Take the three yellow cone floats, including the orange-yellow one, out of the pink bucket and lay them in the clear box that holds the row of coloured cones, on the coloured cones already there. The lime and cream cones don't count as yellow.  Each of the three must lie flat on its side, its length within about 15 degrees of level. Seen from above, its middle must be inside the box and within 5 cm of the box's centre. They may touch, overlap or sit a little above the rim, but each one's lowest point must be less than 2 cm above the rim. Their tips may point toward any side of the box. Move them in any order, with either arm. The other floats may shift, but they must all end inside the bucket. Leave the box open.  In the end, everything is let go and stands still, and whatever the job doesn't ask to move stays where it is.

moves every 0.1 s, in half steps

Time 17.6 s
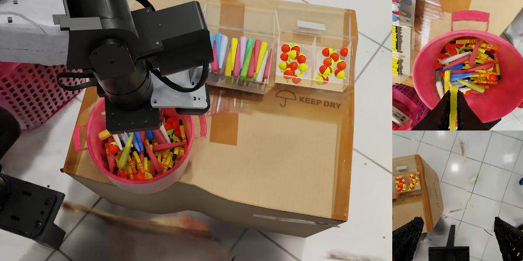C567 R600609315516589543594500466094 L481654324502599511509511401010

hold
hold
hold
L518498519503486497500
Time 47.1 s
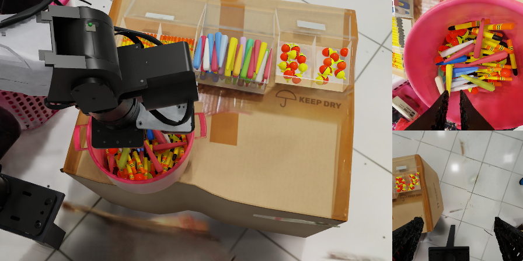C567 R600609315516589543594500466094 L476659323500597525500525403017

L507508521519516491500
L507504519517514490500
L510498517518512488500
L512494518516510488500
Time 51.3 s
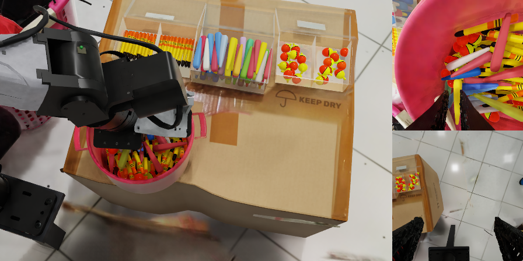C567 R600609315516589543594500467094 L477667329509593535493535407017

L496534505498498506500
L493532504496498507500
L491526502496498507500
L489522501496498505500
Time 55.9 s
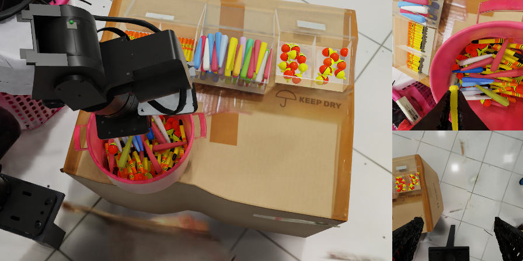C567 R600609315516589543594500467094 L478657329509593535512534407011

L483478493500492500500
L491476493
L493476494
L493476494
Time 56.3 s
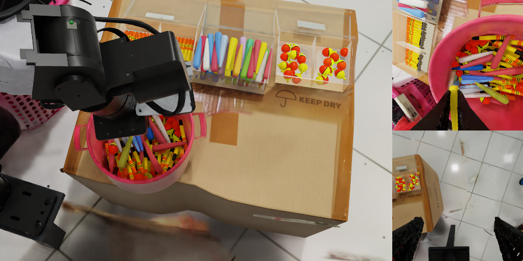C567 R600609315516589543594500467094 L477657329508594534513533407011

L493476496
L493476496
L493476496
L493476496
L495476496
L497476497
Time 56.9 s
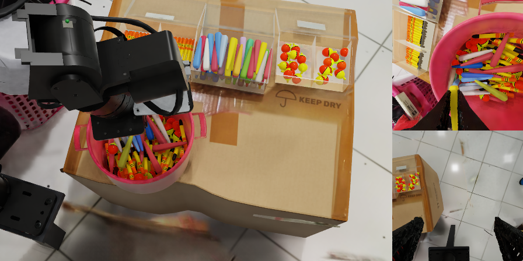C567 R600609315516589543594500467094 L476655328508594534514533407011

L499482498
L498490499
L498490499
L500490500
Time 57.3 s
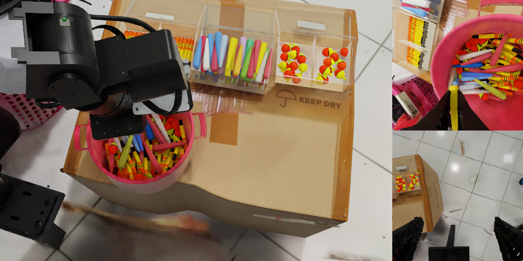C567 R600609315516589543594500467094 L476655328508594534514533407011

L500490500
L500490500
L500490500
L500490500
L500490500
L500490500
L502490501
L501494502
hold
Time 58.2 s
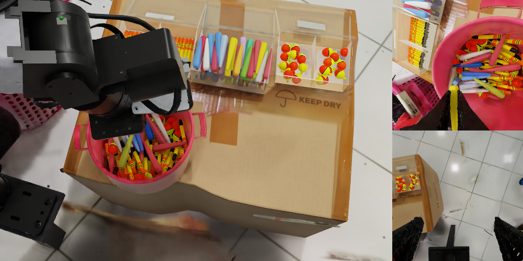C567 R600609315516589543594500467094 L476654328508593535514533407011

hold
hold
L521494520502484494500
L544490537501468488500
L565490551501456482500
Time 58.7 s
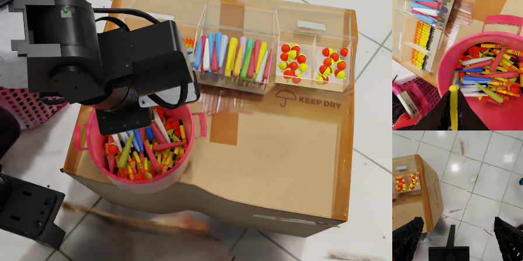C567 R600609315516589543594500467094 L480651330510593536522533408011

L573498559499450481500
L572502561500446479500
L582500564501446475500
L586502565502444471500
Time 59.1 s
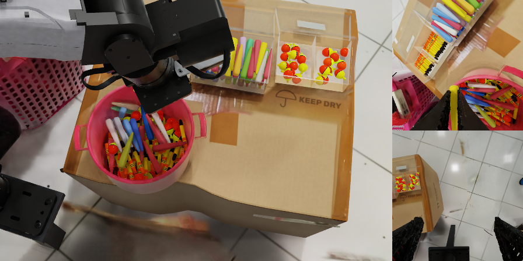C567 R600609315516589543594500467094 L490650338507593537547530417011

L585504567502444471500
L585506567502442471500
L585508569502442471500
L585510569502442471500
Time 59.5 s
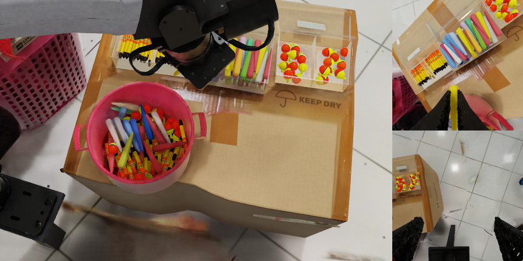C567 R600609315516589543594500467094 L501649346508592540570523433011

L582514570501442473500
L580524570501442473500
L575534568501442475500
L564554561500442477500
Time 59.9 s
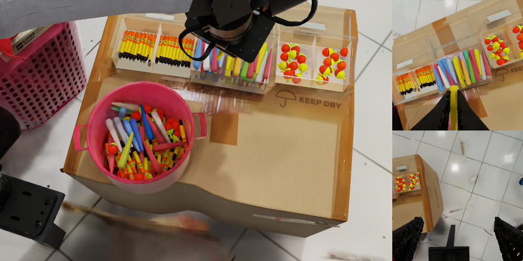C567 R600609315516589543594500467094 L514650355509590542588513454011

L557564557500444479500
L540558544500458484500
L531558538502468486500
L526554532504476486500
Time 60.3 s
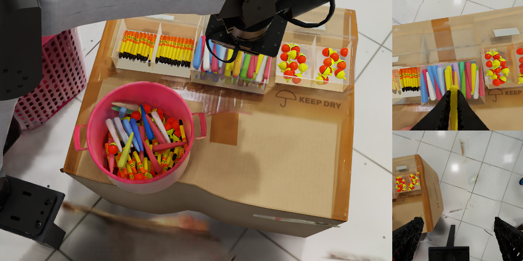C567 R600609315516589543594500467094 L518656359506590543596507472011

L526558532503480488500
L523564531502482492500
L515564527501488496500
L510560524502492499500
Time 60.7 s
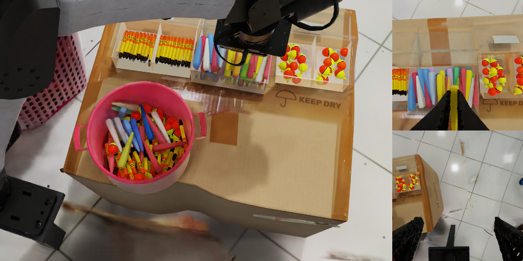C567 R600609315516589543594500467094 L521660360508590544598502478011

L507556521502494499500
L503560519
L499558518
L500558516
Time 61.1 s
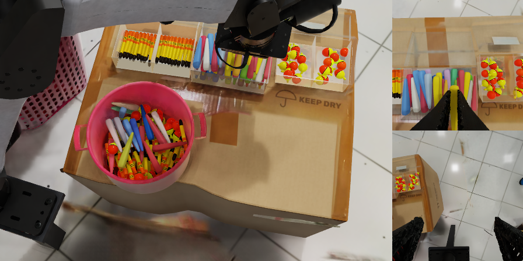C567 R600609315516589543594500467094 L522662361509589544598501479011

L500560516
L500556516
L498552516
L498548516
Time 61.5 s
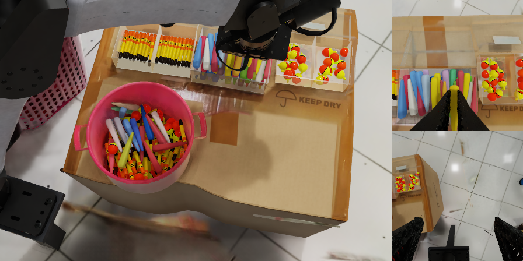C567 R600609315516589543594500467094 L522663361509589544598500479011

L496546515
L496546515500496506500
L496546515500496506500
L496546515500498506500
L496544515
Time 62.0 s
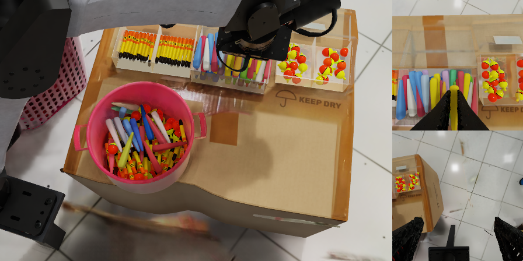C567 R600609315516589543594500467094 L522664361509589544598501479011

L496542515
L496542515
L496542515
L496542515
L494538513
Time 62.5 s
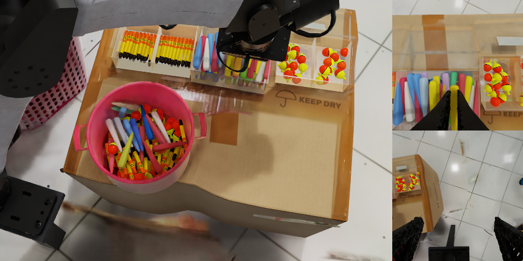C567 R600609315516589543594500467094 L522667362507589544598502480011

L496526507
L501510502
L504500501
hold
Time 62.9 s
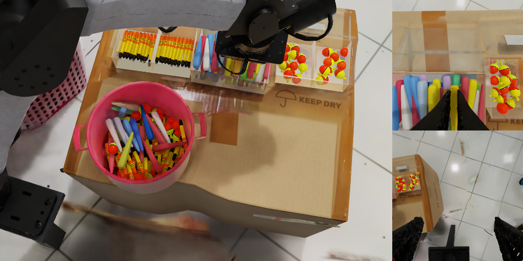C567 R600609315516589543594500467094 L521669363506589544598503481011

hold
hold
L500500500500500500514
L500500500500500500506
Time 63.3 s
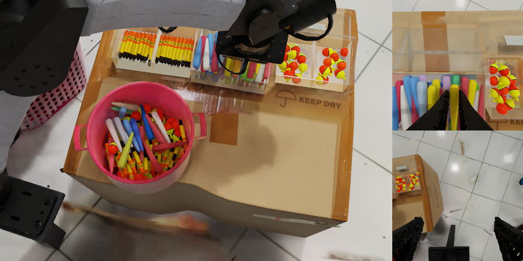C567 R600609315516589543594500467094 L521669363506589544598503481018

hold
hold
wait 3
L501466498
L501432498
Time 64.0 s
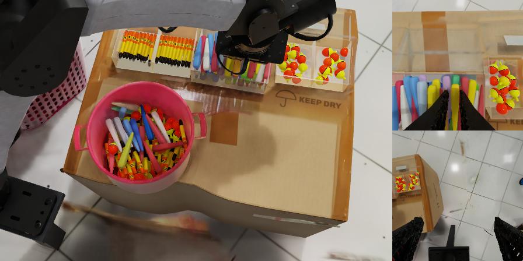C567 R600609315516589543594500467094 L522668363507589545598502481017

L491402493500500500540
L481384486500502500540
L454386471499502504540
L437380458499502504537
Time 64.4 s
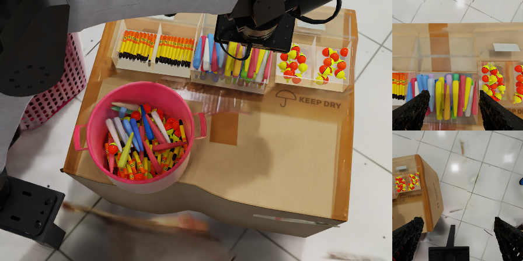C567 R600609315516589543594500467094 L521658363506589544598503481074

L449396465500500500529
L465420476501500498511
L478450482
L486466482
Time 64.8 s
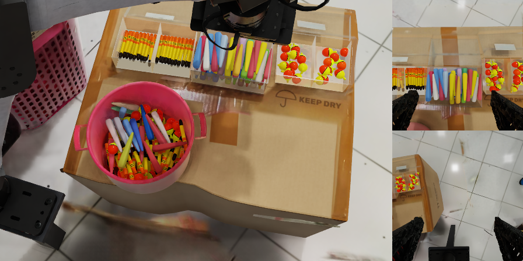C567 R600609315516589543594500467094 L516651361506589545598503481093

L490466485
L492466485
L492466485
L494466486
L494466486
L494466486
L494466486
L494466486
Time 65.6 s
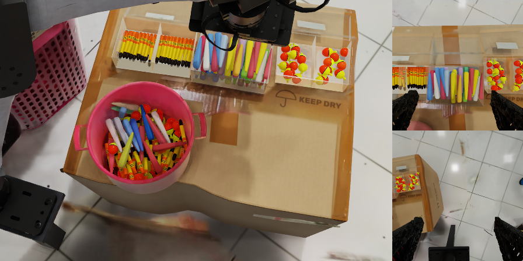C567 R600609315516589543594500467094 L516651360505590544598504481093

L495466488
L496466493
L497474497
L499488498
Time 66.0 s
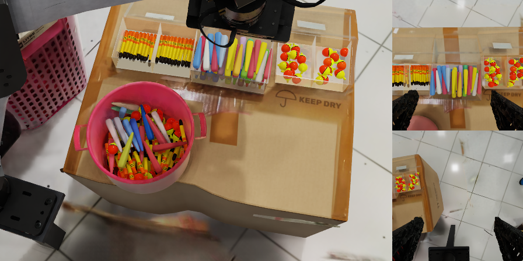C567 R600609315516589543594500467094 L515646359507589545598502481093

hold
L502504501
L502504501
L502504501
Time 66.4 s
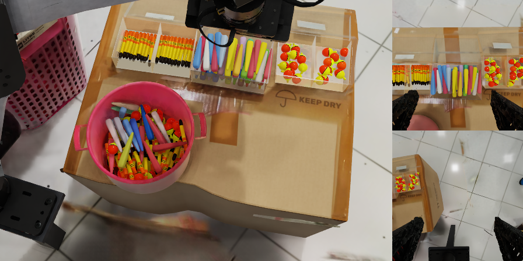C567 R600609315516589543594500467094 L515646359506589545598502481093

L502504501
L502504501
L502504501
L502504501
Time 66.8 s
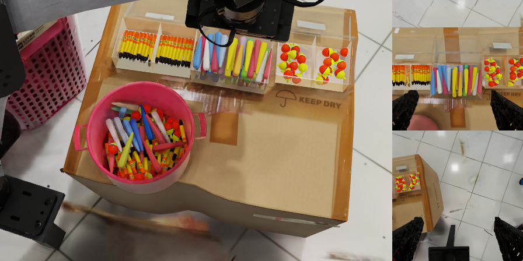C567 R600609315516589543594500467094 L515646359506589545598502481093

L502504501
L502504501
L502504501
L502504501
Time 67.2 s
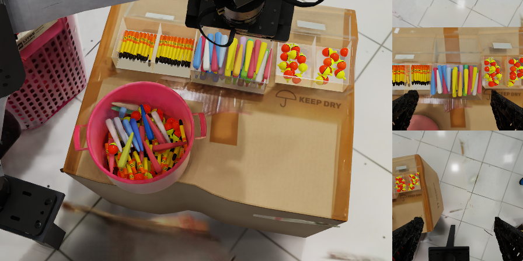C567 R600609315516589543594500467094 L515646359506589545598502481093

L502504501
L502504501
L502504501
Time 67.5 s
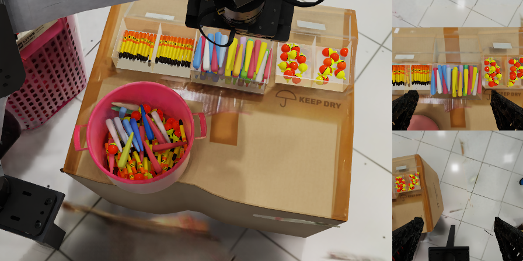C567 R600609315516589543594500467094 L515646359506589545598502481093

hold
hold
hold
L500504500
done
